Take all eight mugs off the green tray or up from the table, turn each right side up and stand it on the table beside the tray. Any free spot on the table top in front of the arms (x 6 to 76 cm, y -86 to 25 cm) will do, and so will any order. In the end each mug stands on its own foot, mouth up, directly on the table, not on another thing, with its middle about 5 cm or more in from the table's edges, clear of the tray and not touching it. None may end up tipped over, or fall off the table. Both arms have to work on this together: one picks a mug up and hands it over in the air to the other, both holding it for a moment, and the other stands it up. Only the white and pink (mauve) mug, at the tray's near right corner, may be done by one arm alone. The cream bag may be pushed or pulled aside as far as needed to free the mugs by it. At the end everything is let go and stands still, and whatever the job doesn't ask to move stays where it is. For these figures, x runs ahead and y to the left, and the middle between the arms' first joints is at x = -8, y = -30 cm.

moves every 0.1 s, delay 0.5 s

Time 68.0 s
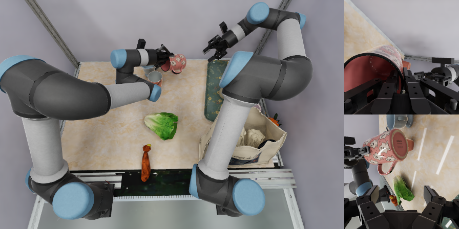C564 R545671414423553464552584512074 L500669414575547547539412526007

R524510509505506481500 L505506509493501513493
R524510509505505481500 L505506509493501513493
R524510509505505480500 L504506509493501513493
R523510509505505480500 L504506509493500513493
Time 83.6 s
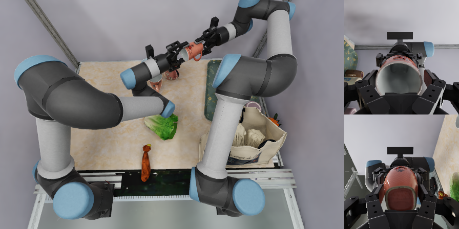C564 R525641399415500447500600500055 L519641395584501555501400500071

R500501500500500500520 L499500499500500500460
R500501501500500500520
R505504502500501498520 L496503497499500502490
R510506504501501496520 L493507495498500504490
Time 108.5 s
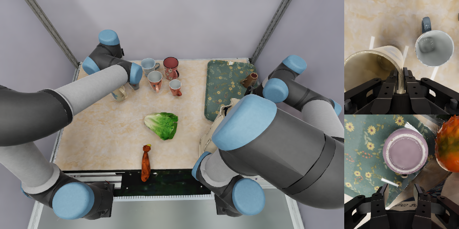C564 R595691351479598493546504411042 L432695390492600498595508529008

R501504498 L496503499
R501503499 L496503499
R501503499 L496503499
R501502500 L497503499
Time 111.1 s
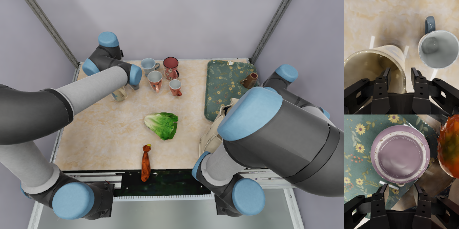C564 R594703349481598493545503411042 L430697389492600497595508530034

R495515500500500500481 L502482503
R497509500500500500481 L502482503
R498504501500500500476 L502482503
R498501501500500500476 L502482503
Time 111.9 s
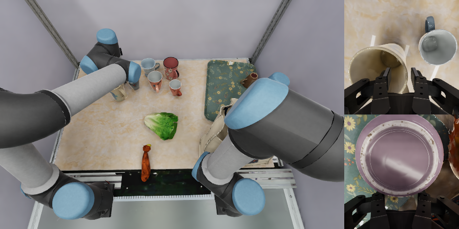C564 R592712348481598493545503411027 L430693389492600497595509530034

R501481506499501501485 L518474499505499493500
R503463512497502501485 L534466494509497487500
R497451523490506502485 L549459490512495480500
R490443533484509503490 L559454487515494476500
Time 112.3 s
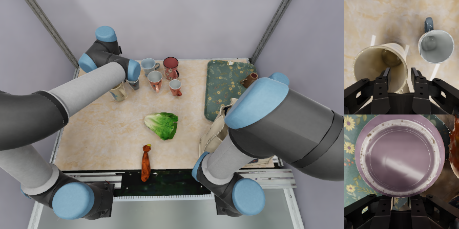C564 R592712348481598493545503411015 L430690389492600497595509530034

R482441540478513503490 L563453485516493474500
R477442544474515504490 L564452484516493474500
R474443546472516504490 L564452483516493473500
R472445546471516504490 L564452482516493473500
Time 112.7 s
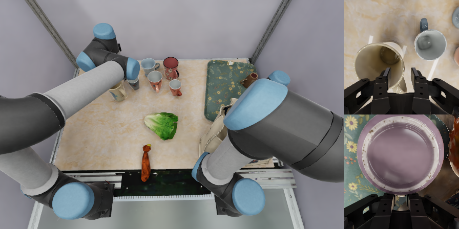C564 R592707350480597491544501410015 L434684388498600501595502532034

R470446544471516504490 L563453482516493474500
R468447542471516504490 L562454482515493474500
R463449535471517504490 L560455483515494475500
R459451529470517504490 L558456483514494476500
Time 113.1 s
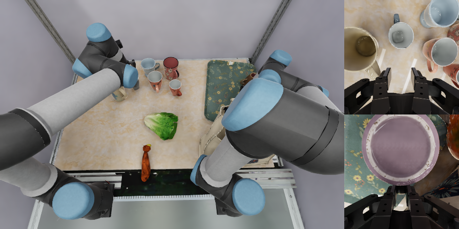C564 R587694359475594475535485407015 L449674385518597515590478536034

R455453523470517505490 L557457484514494476500
R453454519470517505490 L556457483514494477500
R452454517470517505490 L556457483514494477500
R451455516470517505490 L555457483514494477500
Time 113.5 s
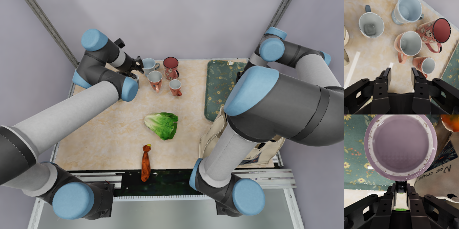C564 R580681369468584457523463410015 L464664382536589529581455537034

R451455516470517505490 L555457483514494477500
R451455516470516505490 L554457483514494476500
R451455516470516505490 L554457483514494476500
R451454516470516505490 L554457483514494476500
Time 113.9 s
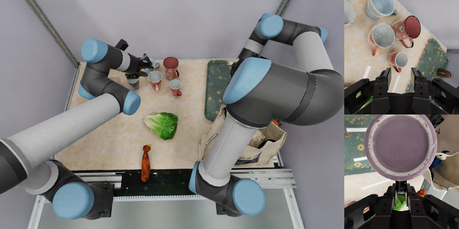C564 R567669375457568441511439421015 L479654378551575543567434534034

R450455516470517504490 L554458483513494477500
R450455517470517504490 L554459483513494477500
R450455517470517504490 L554459483513494477500
R451455517470517505490 L554460483513494477500
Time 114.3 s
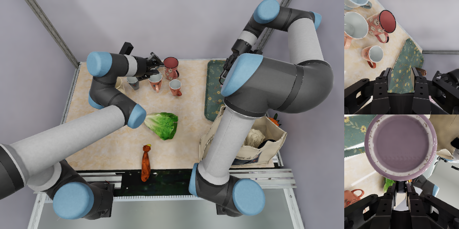C564 R557660378447553434505424436015 L490646376560560553554421529034

R451455517470517505490 L553460482513494477500
R451455517470517505490 L553460482513494477500
R451455518470517505490 L553460482513494477500
R451455518471517505490 L553459482514494476500
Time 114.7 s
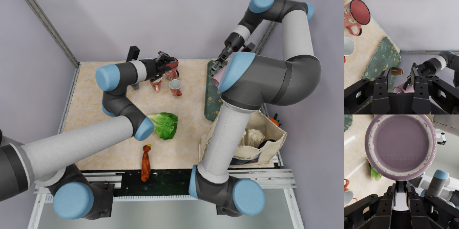C564 R544649381436534431500410456015 L503636373566542562537410522034

R463466514478513504490 L541467486510496481500
R475477510485509502490 L529476490507497487500
R486487506491505501490 L517485494504499492500
R494493503496502500490 L510491496502499496500
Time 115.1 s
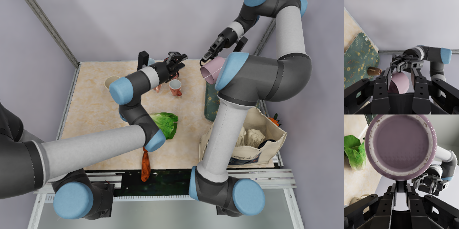C564 R532638384426514435499402480015 L515627369569522569519403512034

R497496502 L506493498
R499498501 L504495498
L503495499
L502497499
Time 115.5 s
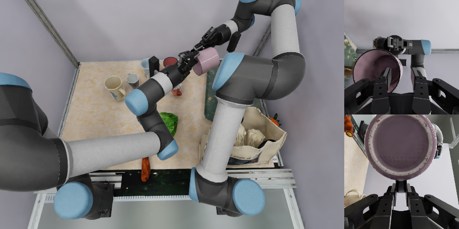C564 R524631387419501441500400498015 L524621367568507573505400504034

hold
hold
hold
hold
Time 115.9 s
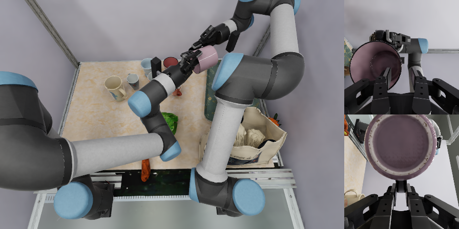C564 R523630388419500442500400500015 L526620366568505574503400503034

L499500503500505500500
L499500505500508500500
L499500507500511500500
L498500508501511500500
L499501509501511500500
L499502509501510500500
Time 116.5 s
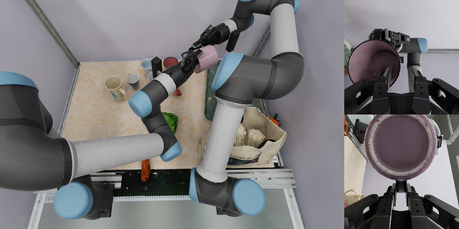C564 R523630387419500442500400500015 L526619366568504573503400503034

L500502509500510500500
L500502508500509500500
L500502508500508500500
L500502507500507500500
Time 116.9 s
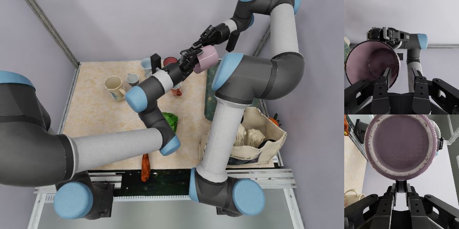C564 R523630388419501442500400499015 L526619367574504567503400503034

L500502507500506500500
L500502506500505500500
L500503505500505500500
L500503505500505500500
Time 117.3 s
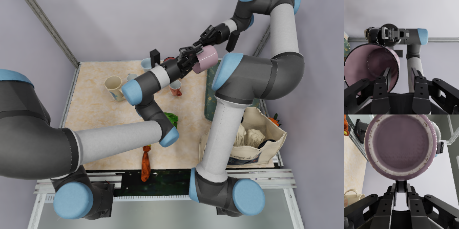C564 R523630388419501442500400499015 L527619369580504560503400502034

L501503505500505501500
L501502505500505501500
L501502504500505501500
L501502504500505500500
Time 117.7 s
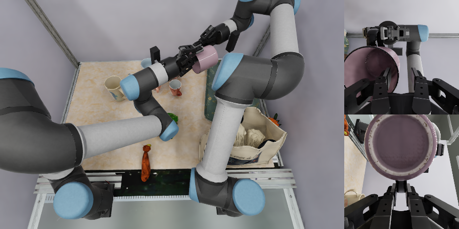C564 R523630388419500442500400500015 L527619370583503556502400502034

L502503504501505500500
L502503504501505500500
L502503504501506500500
L501502504500504500500
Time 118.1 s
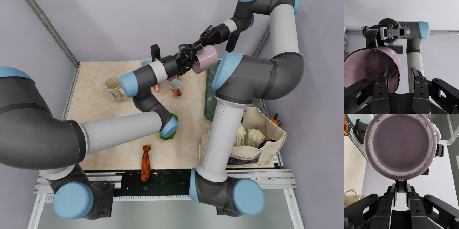C564 R523630387419500442500400500015 L528619371585503552503400502034

L500502503
L499502503
L498502503
L498502503
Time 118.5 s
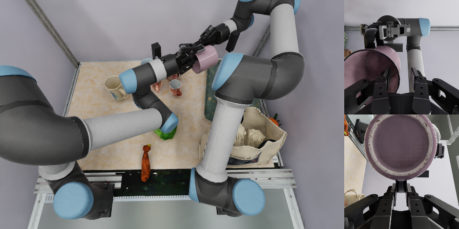C564 R523630387419500442500400500015 L529619371588503548502400502034

L498502502
L498501502
hold
hold
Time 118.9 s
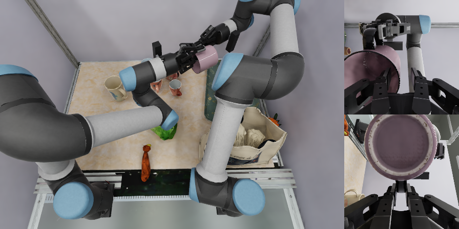C564 R523630387419500442500400500015 L529619371589503546502400502034

hold
hold
hold
L502501499
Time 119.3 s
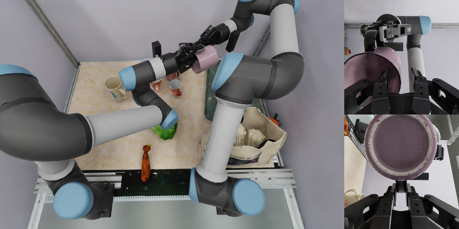C564 R523630387419500442500400500015 L528620372589503546502400502034

L502501499
L502501499501500500480
L502501499501500500480
L502501499501500500474
L502501499500501500474
L501500498500501500478
L501500498500501500488
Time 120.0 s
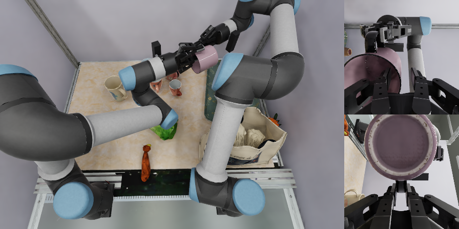C564 R523630387419500442500400500015 L528620372589503546503400502034

L501500499500500500490
L500499499500500500492
L500499499500500500494
L500499499500500500494
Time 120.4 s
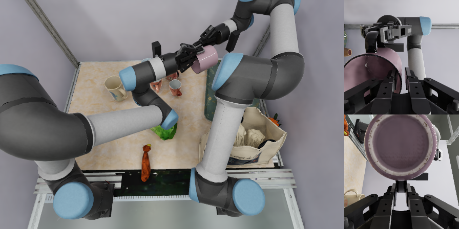C564 R523630387419500442500400500015 L529620372589503546503400501010

R500500500500500500528 L499499499500500500494
R500500501500500500528
R505502503500500500528 L495502498500500501494
R510505505501499499528 L491504496499500502494
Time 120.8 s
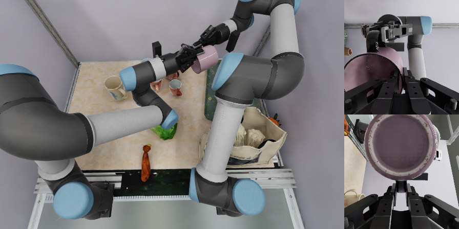C564 R523630387419500442500400500015 L529620372589503546503400502006

R515507506502499498518 L487507495
R519510508502499498500 L485509495499500503494
R521511508502498498500 L483510495499500504494
R522512509502498497500 L481511496498500504494
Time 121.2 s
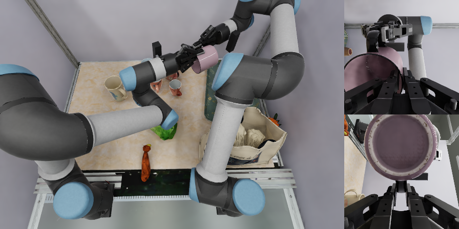C564 R523630388419500442500400500024 L529620372589503546503400502006

R522512509502498497500 L481511496498500504494
R522512509502498497500 L481511496498499504494
R521513508504497495500 L481514497497499506494
R521514507506496494500 L482516499496499509494
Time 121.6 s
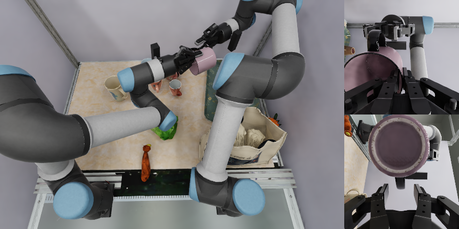C564 R526631389419503441498400498042 L526622370589506545505400503006

R522515506508495492500 L482518500495499512494
R522516505510494491500 L482519501494500513494
R522517504510493490500 L482520502493500514494
R522517504511493489500 L482521502493500515494
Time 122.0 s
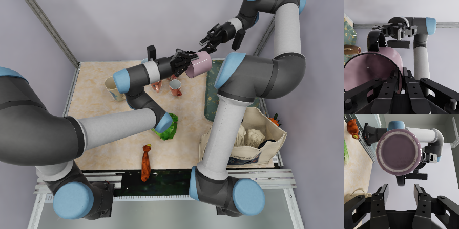C564 R531634391420506440496400495042 L523625369589509545508400504006

R522517504511493489500 L482522503493499515494
R521516504511493489500 L483521503493499515494
R520515504511493489500 L483521503493499515494
R520514503512493489500 L483521503493499515494
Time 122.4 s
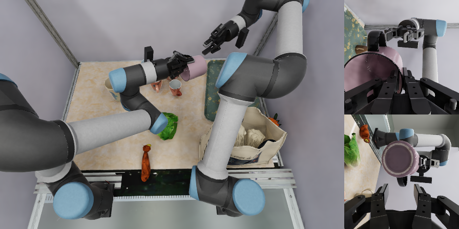C564 R537637393424517437489402486042 L519630369587522544519402510006

R520513503512493489500 L483520503493500515494
R521513503512493488531 L483521503493500515494
R521513503512492488531 L483520503493500515494
R521514503512492488531 L483520503493499515494
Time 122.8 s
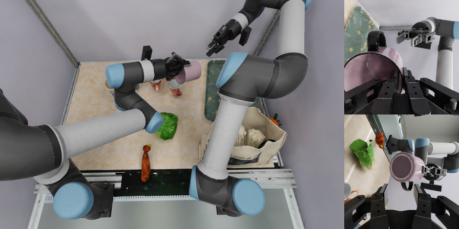C564 R541641394429528435483404478042 L516635369584533543530406515006

R520513503511493489531 L483518503493499515494
R519514503511493489517 L483518503493499515494
R519514503511493489500 L483517503493499515494
R519514503511493489500 L484517504494499515494
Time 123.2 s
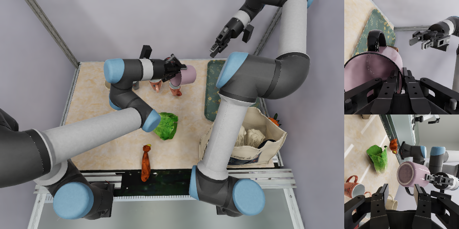C564 R547645395437542435475410465050 L512641369578548540543412522006

R519514503511492489500 L484517504494500515494
R519514502511492488500 L484517504494500515494
R518513502511492489500 L484517504493500514494
R518514502511492488500 L483517504493499515494
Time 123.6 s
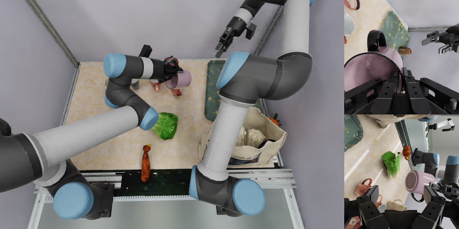C564 R551648396444553436470415456073 L509646369572559537552419527006

R519514503511492489500 L483517504493499515494
R519514503512492488500 L483518504493499515494
R518513503511493489500 L484517504494499514494
R518513503511493489500 L483517503494500514494
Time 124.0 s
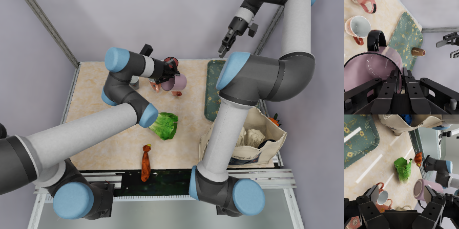C564 R556651397453564438466423446074 L505651369564569533562428531006

R518513503511493489500 L483517503494500515494
R518513503511493489500 L484518504493500515494
R519514503511492489500 L484519504493499515494
R519514503512492489500 L484520504493499516494
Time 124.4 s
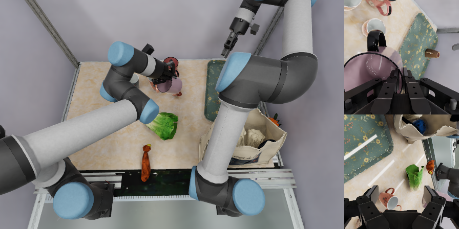C564 R561655398464573443463432437074 L502655369555579528570438536006

R518514503511492489500 L484520504493499515494
R518514503512492489500 L484520504493499515494
R519514503512492488500 L484520503493500515494
R518513503511492488500 L484520503493500515494
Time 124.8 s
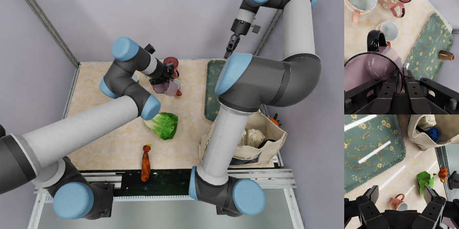C564 R566658399473581448461442429074 L498660369545586523577449539006

R519513503511492488500 L484520503493500516494
R519513503511492488500 L484520503493500516494
R518513503511492489500 L485520503493500516494
R518513503512492489500 L485520503493500515494
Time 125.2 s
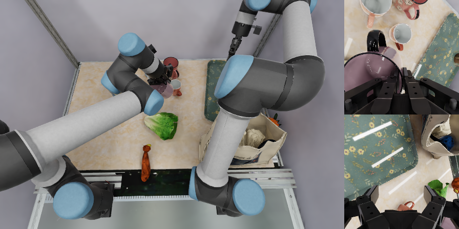C564 R571662400484588456461453421074 L495665369534592517582462542006

R518514504512492489500 L485520502493500515494
R518513504511492489500 L485520502493500515494
R519513504511493489500 L485520502493500514494
R519513503511493489500 L485520503494500513494
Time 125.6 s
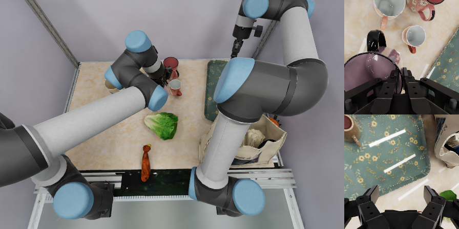C564 R577665401497594465462467414074 L490670370520597510587477544006

R519514503511493489500 L485520503494500512494
R519514503511492489500 L485520503495500511494
R519514503509493491500 L485521503496500508494
R519514503507495492500 L485521503497499506494
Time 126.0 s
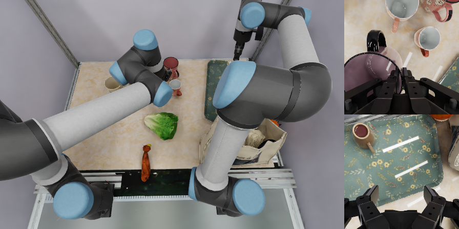C564 R581668403505596474465477409074 L487674370510599505589489545006

R519513503506496494500 L485521504498499504494
R520513503505497495500 L484522504
R520514503504497496500 L483522503
R521514503503498496500 L483523503
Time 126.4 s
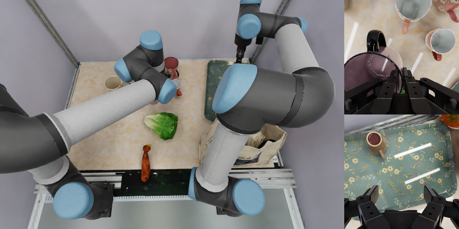C564 R586671404515598484469489406074 L484679370500600500589500545006

R521514502503498497500 L483523503
R521515502503498497500 L483523503
R520516502502498498500 L483523503
R520517502 L483523502
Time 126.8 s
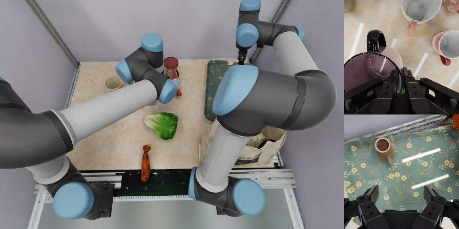C564 R590675405520597489471496404074 L481683370498600499589503545006

R520517502 L483524502
R521518502 L483524502
R521518502 L483524502
R520518502 L483523502
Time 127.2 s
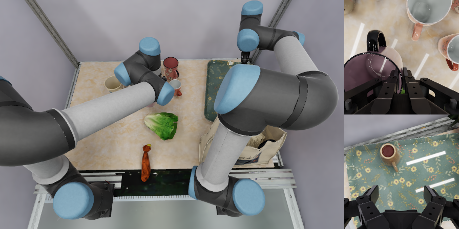C564 R595677406523597493473499404074 L478688371497600498589503545006

R519517502 L484522502
R518516502 L485521502
R516514501 L486519502
R515513501 L488518502
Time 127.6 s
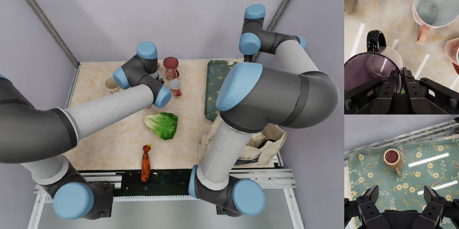C564 R600680407524597494474501403074 L475693371497600498589503545006

R513512501 L490517501
R512511502 L492516501
R511511502 L493515501
R510510502 L494514501
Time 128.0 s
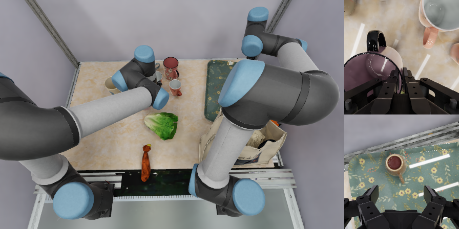C564 R604683408524597494474500403074 L472698371497600499589503545006

R510509502 L494514501
R509508501 L495513501
R508507501 L495512501
R507507501 L495511501
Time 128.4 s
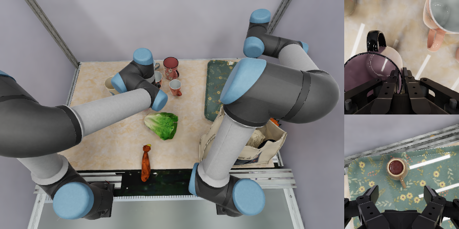C564 R607686408523597494474500403074 L470701371497600499589503545006

R507506501 L495510501
R506506501 L495509500
R506505501 L495508500
R505505501 L495508500
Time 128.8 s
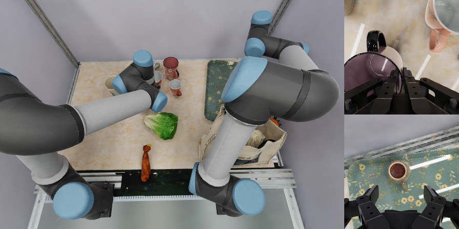C564 R609687409524597494474500403074 L470704371497600499589503545006

R505505501 L495507501
R505505501 L495507501
R504505501 L495507501
R504505501 L495507501
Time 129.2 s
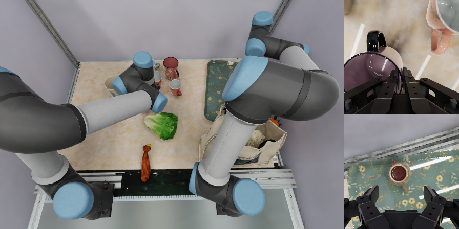C564 R611688409524597494474500403074 L470705371497600499589503545006

R504505501 L495507500
R504504501 L496507500
R504504501 L496507500
R505504501 L496507500
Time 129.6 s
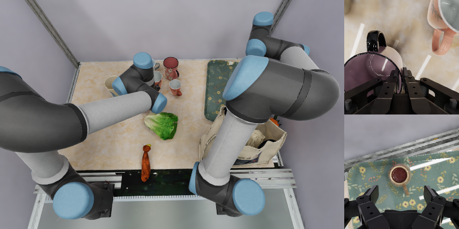C564 R611689409524597494474500403074 L469706371497600499589503545006

R505505501 L496507501
R504504501 L496506501
R503504501 L496505501
R502503501 L496505500
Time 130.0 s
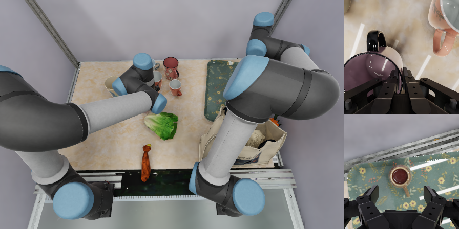C564 R612689409524597494474500403074 L469707371497600499589503545006

R501503501 L496504500
R501503501 L496503500
R501502500 L497502500
L497502500
